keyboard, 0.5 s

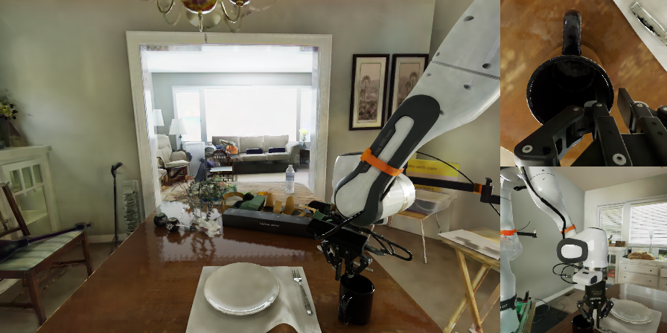R 251 428 573, -1 100 1, -69 -1 73, 20. Camera 514, 0 20 98, 100 1 0

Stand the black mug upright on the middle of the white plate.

> d1 w1 x20
